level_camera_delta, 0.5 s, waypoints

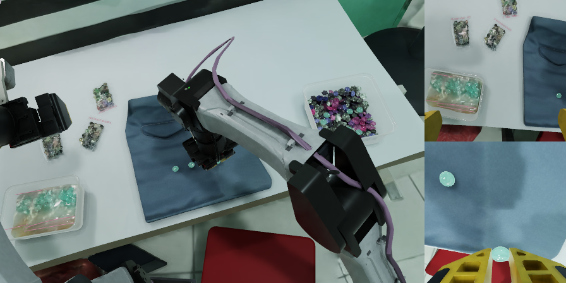R -70 638 282, 1 100 0, 86 0 51, 13. L -359 421 259, -16 88 44, 95 1 32, 94. Camera 725, -11 88 45, 99 12 0

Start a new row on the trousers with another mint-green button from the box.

R413504474502498502496 L500500500
